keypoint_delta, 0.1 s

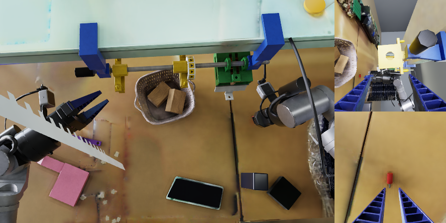R 337 871 189, -5 99 16, 94 -1 34, 28. L -178 640 196, 77 0 64, 0 -100 0, 76. Camera 924, 0 97 24, 100 0 0

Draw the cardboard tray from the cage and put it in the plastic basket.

R499500499496501497504501500 L500500500500496500500505500
